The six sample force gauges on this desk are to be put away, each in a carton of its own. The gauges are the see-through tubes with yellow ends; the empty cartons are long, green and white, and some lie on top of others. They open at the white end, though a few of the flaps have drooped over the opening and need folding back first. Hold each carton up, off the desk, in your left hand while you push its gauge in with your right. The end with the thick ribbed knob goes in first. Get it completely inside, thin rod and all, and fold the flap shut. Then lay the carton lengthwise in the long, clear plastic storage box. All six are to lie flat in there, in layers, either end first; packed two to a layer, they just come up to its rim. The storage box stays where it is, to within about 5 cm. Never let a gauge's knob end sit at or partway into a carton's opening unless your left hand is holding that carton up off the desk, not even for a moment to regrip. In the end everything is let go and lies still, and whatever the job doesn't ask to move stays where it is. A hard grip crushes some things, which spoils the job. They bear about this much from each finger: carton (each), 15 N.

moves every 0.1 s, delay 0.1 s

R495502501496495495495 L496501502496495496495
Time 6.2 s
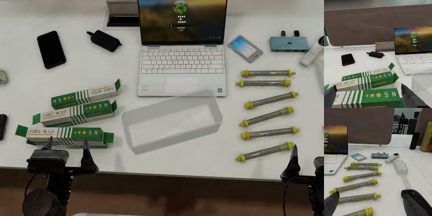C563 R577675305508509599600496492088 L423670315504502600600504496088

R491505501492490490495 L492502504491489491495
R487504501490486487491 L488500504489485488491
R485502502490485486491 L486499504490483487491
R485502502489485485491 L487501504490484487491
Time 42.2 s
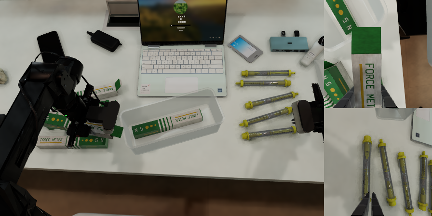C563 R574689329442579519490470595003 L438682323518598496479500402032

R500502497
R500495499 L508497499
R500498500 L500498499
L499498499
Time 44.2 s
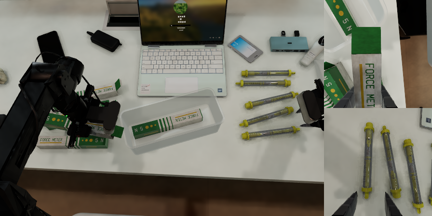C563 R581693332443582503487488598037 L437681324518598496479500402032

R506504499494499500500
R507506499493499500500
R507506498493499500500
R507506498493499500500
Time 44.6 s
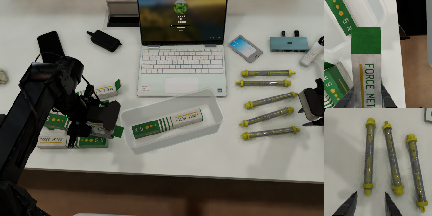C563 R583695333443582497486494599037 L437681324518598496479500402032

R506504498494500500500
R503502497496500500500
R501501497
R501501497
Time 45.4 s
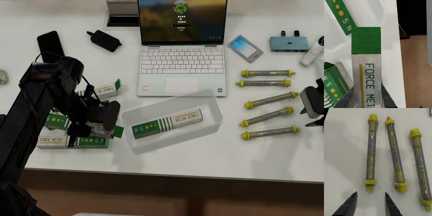C563 R585696333444582492486499599037 L437682324518598496479500402032

hold
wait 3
R492513497500500500494
R483525495500500500494
R486520498
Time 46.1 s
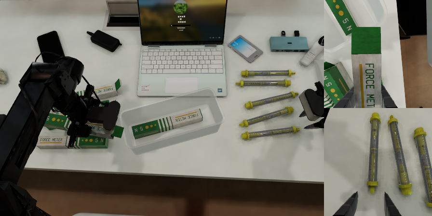C563 R583699331443582490485501599034 L437682324517598496479500402032

R485516502503500500495
R484519501503501500500
R482521500
R483517503
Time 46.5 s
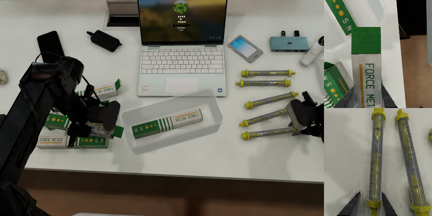C563 R578708329444582489484502599028 L437682324517598496479500402032

R490507505503501501479
R497502504502501500479
R500502501500500499489
R500502500500500499490
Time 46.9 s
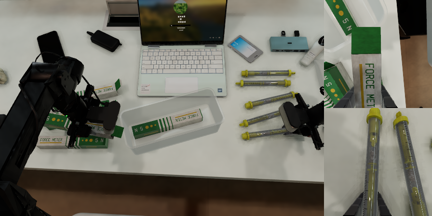C563 R574711330443581492485500599017 L437682324517598496479500402032

R500502500500500499490
hold
R500487500503500499490 L512497499500499500500
R502472501506501499490 L524494498500498500500
R501471501506501500490 L522494497
R501468501509501502490 L525493497499496500500
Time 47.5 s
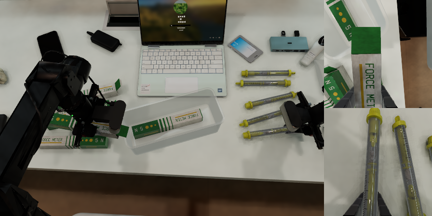C563 R575705330445583496485495599017 L443680323517598497480500402032

R501466501513501503490 L531492496499495500500
R500464502515501504490 L534492496499495499500
R496468502516501505490 L532494496498494500500
R493471501517501504490 L534493496498494500500
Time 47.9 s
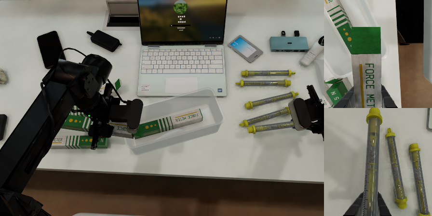C563 R576696329445583507486483598017 L453677322517598498484500401032

R493473502516501504490 L533493496499495500500
R490475502517501504490 L533493496499495500500
R487479501518501504490 L534493497499494501500
R487480501517501504490 L530495497499494501500
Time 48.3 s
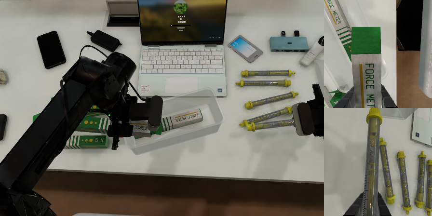C563 R574688328444580522488466593017 L466673320518598498490500401032

R483481501519501504490 L526495497499495500500
R479481499521501505490 L525495497499496500500
R475480498524501505490 L516498499499497501500
R473480499525501505490 L507501499
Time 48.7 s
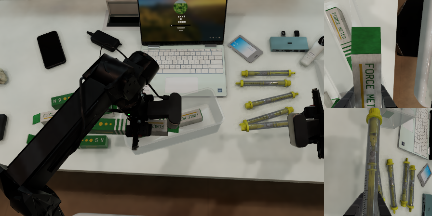C563 R567683325444571542490443582017 L477671318518598499494500400032

R473481499525501504490
R473481499525501504490
R473480498525501504490
R474480498525501504490
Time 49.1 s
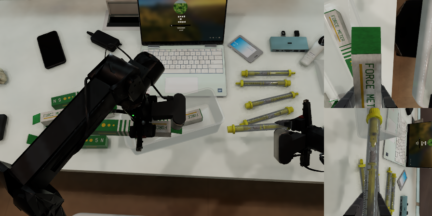C563 R558681322444558559492425566017 L477671318517599498495499400032

R476480499525501503490
R476479498525502503490
R476478498526502503490
R476478498526502503490
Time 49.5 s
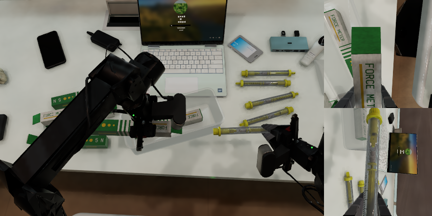C563 R548678319444539573494410543017 L477671318517599498495499400032

R477478498525503503490
R480478499522503503490
R484479500519502503490
R491483501513501503490
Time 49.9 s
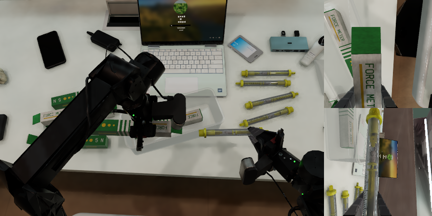C563 R539675318444520581495402520017 L477671318516599498495499400032

R492485501511501502490
R491486501510501502490
R491488500509501502490
R492487501509501502490
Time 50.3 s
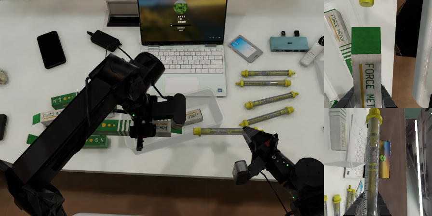C563 R536674317445512583496401511017 L477671318517599498495499400032

R492487501509500502490
R493487500509500502490
R493487500509500502490
R495488501507500501490
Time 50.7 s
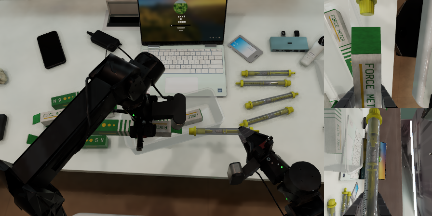C563 R533673317446507584496400506017 L477671318517599498495499400032

R498489501506500501490
R499490501505500501490
R499490501504500501490
R499490500504500501490
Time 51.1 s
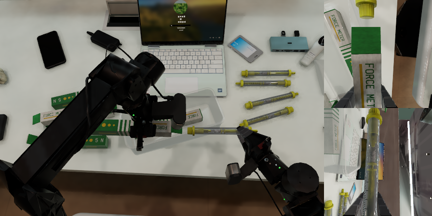C563 R532672317446505584496400503017 L477671318517599498495499400032

R500491500503500501490
R500492501503500501490
R499494501
R499497500
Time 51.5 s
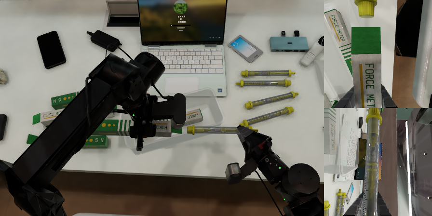C563 R532671317446502584497400500017 L477671318517599498495499400032

hold
hold
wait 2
R498508499500500502490
R496516498500501503490
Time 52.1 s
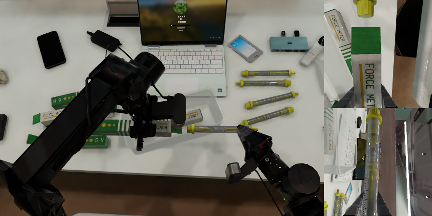C563 R532671318446502584497400500017 L477671318517599498495499400032

R491510498500501503490
R487497500501501503490
R491486501
R497482502
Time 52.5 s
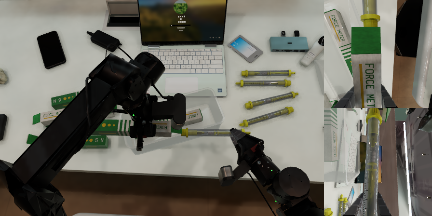C563 R527672317445499583499400499017 L477671318517599498495499400032

R498482501
R495485501
R496503501
R497520501
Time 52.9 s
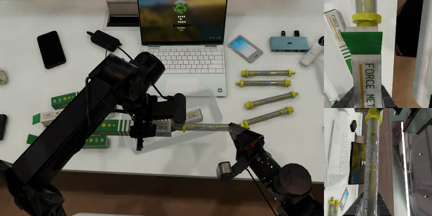C563 R526666317445499584499400499017 L477671318517599498495499400032

R494519500
R490504500
R488497500
R488498501
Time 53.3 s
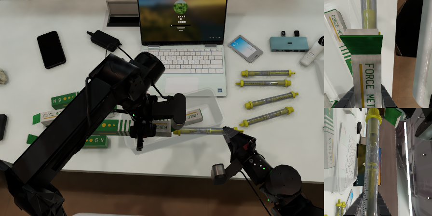C563 R523671317445501584499400500017 L477671318517599498495499400032

R487499501
R487499502
R479499502
R471499501
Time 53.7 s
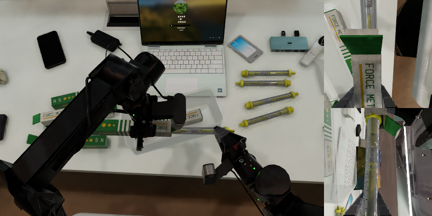C563 R517671318445501584499400500017 L477671319517599498495499400032

R465500501
R464499501
R470500501
R470500501
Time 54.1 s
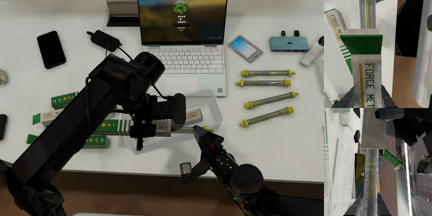C563 R502671318445500584499400500017 L477671319516599498495499400032

R469501502
R476501501
R490502501500502499515
R499501501500501499515
